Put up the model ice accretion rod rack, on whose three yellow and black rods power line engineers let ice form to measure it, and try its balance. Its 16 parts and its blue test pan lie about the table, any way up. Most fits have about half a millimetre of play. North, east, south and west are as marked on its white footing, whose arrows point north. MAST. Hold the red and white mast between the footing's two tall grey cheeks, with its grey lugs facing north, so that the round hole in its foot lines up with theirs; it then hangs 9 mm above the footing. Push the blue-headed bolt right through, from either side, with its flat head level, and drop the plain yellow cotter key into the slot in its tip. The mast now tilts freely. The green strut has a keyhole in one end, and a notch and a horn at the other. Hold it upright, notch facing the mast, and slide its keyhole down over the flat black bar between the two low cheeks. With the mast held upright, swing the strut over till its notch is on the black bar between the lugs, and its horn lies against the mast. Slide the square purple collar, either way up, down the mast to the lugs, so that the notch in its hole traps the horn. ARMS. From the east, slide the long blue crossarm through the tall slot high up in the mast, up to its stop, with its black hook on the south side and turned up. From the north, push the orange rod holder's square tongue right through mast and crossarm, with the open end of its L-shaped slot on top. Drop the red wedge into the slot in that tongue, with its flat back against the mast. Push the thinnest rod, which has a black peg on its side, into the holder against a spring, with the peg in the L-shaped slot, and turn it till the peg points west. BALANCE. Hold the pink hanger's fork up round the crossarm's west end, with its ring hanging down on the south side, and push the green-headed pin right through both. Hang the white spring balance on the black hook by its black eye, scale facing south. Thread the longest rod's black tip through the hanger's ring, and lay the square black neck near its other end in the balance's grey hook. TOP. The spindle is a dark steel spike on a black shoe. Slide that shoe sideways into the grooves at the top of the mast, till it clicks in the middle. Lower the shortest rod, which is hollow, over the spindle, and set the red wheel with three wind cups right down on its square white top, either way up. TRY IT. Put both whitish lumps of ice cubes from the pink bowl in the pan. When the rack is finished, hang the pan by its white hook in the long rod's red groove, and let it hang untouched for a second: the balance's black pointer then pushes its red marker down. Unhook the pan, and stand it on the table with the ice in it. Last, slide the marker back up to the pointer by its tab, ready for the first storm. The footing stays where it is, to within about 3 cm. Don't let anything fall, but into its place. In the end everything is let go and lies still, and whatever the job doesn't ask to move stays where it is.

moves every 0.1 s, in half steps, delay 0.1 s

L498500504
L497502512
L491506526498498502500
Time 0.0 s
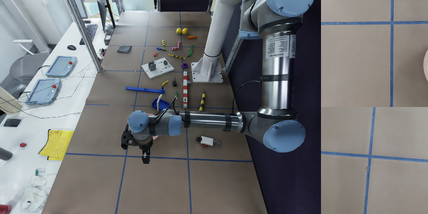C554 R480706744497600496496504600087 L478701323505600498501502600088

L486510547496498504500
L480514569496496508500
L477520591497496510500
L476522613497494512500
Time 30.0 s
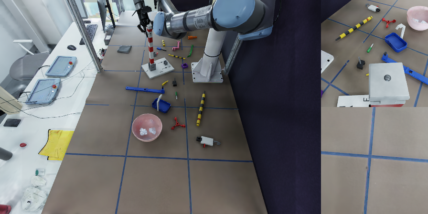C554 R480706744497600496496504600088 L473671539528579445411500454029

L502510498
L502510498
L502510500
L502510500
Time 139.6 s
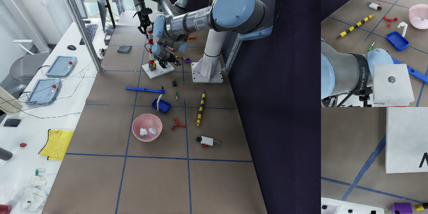C554 R536738541565570529458500591029 L474673539529579446412500453040

hold
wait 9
L494488508
L491476517
L482444531
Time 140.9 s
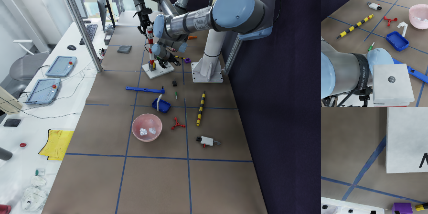C554 R536738541565570529458500591029 L474673539529579446412500453048

L474414543
L476382541
L480360535
L487346523
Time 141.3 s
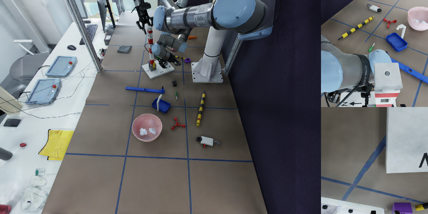C554 R536738541565570529458500591029 L472665543529579446412500453048

L491338513
L494360504
L496382500
L498420500
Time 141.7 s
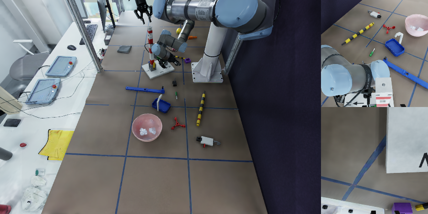C554 R536738541565570529458500591029 L471647545529579446412500453048

L498450498
L498472498
L498486498
L498492498
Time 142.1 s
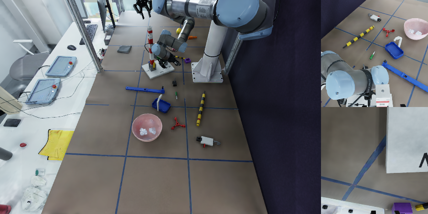C554 R536738541565570529458500591029 L471639545529579446412500453048

L498494500
L500496500
hold
hold
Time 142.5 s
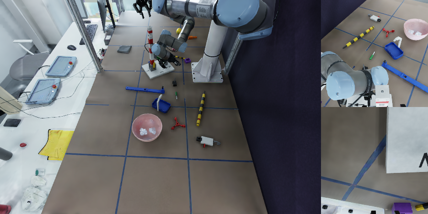C554 R536738541565570529458500591029 L470639545529579446412500453048

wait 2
L494502496
L479502481502504502500
L456502460504508504500
L428502432508514508500
L405502399511518509500
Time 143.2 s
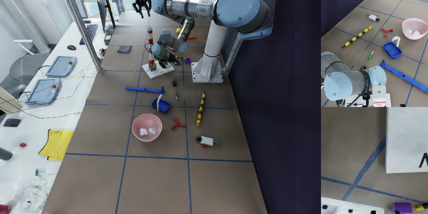C554 R536738541565570529458500591029 L468638544527580446411500454048

L387496368513522511500
L377490340513526513500
L378484314511530515500
L383476296511530517500
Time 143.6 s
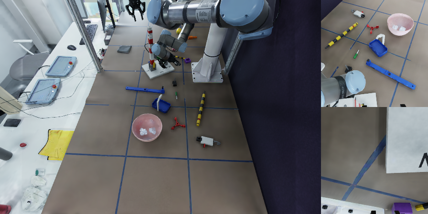C554 R536738541565570529458500591029 L456637530519584449407497462048

L396470283509532518500
L412466280507530518500
L431464289505528518500
L450464306503526516500
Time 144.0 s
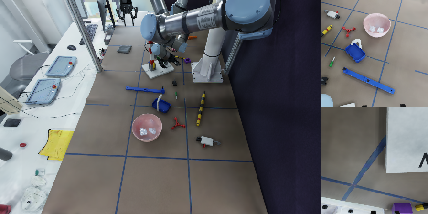C554 R536738541565570529458500591029 L443634506506587451404492474048

L465468336503522514500
L479476375501516510500
L488486417500510506500
L493494450
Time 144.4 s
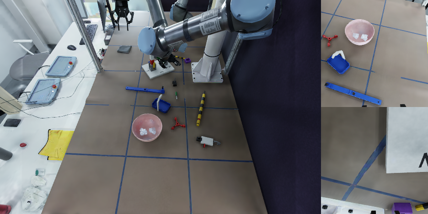C554 R536738541565570529458500591029 L438629486496587452402486484048

L497498474
L499502486
L500502492
L500504494
